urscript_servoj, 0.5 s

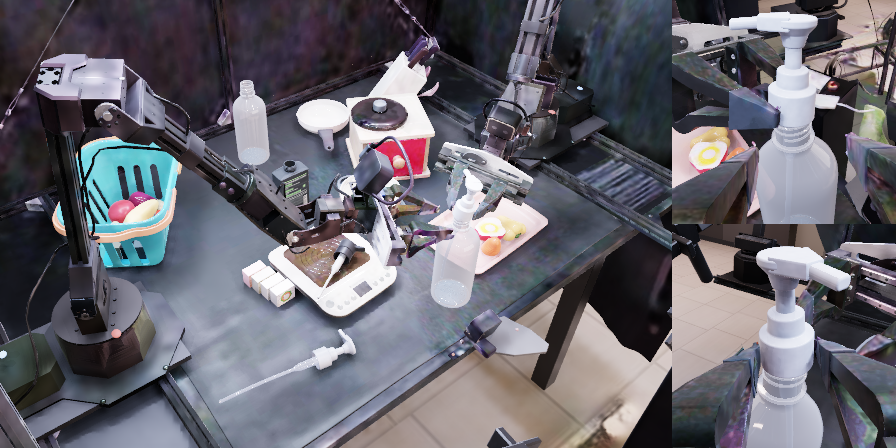R joints 27 10 48 2 -63 -11, -220 -32 183, -44 90 5, 89 42 16, 28. L joints -25 7 44 -2 -45 1, -209 12 175, -41 -90 -13, -91 42 0, 49. Camera -663 551 786, 59 -45 -67, -61 -79 0
servoj([0.4759, 0.1777, 0.8451, 0.0342, -1.0930, -0.1860]) # right
rq_move(134) # right
servoj([-0.4353, 0.1230, 0.7699, -0.0267, -0.7789, 0.0227]) # left
rq_move(48) # left

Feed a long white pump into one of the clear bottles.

servoj([0.4763, 0.2035, 0.8443, 0.0366, -1.0926, -0.0448]) # right
rq_move(255) # right
rq_move(42) # left
